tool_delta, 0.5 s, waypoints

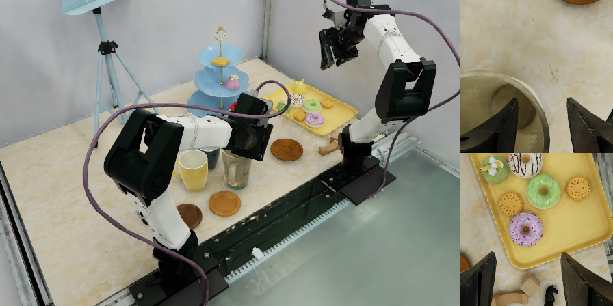R 316 553 1052, -25 71 66, 93 0 36, 52. L 66 677 768, 31 65 70, 91 0 -41, 39. Camera 797, 0 66 75, 100 0 0

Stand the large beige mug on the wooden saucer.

R500500500500500500501 L499500501500500500461
